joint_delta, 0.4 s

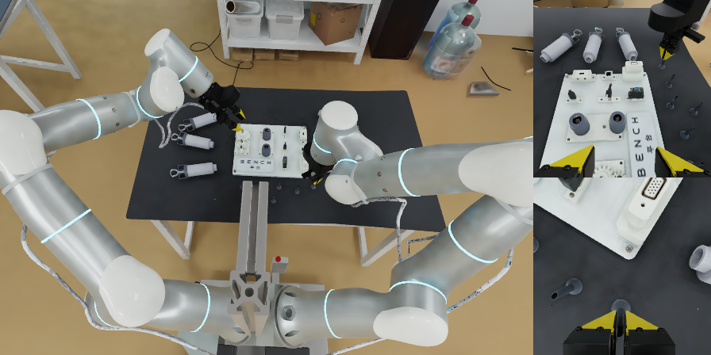R joints 59 -36 -38 140 -33 55 25, 449 -164 69, 1 1 -100, 51 -86 -1, 5. L joints -1 -35 0 98 11 36 85, 597 120 200, -7 -60 -80, -100 9 1, 48. Camera -95 20 1034, 49 0 -87, 4 -100 3

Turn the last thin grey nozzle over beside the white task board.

R487477494505492527506495 L420475546468585488388501
